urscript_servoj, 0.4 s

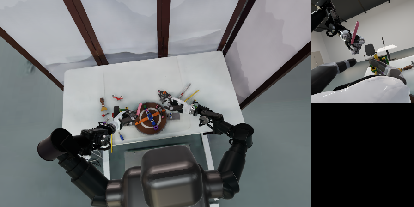R joints 56 -29 1 68 3 21 15, 430 -47 194, -15 93 33, 92 26 -31, 21, tips -30 132 183, -35 170 191, -34 130 137, -57 133 135, -75 133 133. L joints -122 40 64 -122 -48 6 -25, 368 104 248, 23 -97 1, 83 19 -53, 9, tips 45 134 179, 52 160 187, 48 129 136, 70 130 131, 89 132 128. Camera 40 19 1244, 36 -2 -93, -8 -100 -2
servoj([0.9766, -0.5104, 0.0184, 1.1839, 0.0567, 0.3623, 0.2542]) # right
rq_move(197) # right
set_thumb([-0.030, 0.132, 0.183]) # right
set_index([-0.035, 0.170, 0.191]) # right
set_middle([-0.034, 0.130, 0.137]) # right
set_ring([-0.057, 0.133, 0.135]) # right
set_little([-0.075, 0.133, 0.133]) # right
servoj([-2.1304, 0.7000, 1.1174, -2.1359, -0.8424, 0.1090, -0.4365]) # left
rq_move(230) # left
set_thumb([0.045, 0.134, 0.179]) # left
set_index([0.052, 0.160, 0.187]) # left
set_middle([0.048, 0.129, 0.136]) # left
set_ring([0.070, 0.130, 0.131]) # left
set_little([0.089, 0.132, 0.128]) # left

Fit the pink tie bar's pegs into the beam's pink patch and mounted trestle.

servoj([0.9318, -0.4948, 0.0297, 1.2044, 0.0925, 0.3455, 0.2851]) # right
rq_move(183) # right
set_thumb([-0.029, 0.133, 0.182]) # right
set_index([-0.035, 0.169, 0.191]) # right
servoj([-2.0488, 0.6222, 1.0396, -2.0801, -0.8890, 0.1053, -0.4746]) # left
rq_move(255) # left
set_thumb([0.045, 0.133, 0.179]) # left
set_index([0.052, 0.161, 0.187]) # left
set_ring([0.069, 0.130, 0.131]) # left
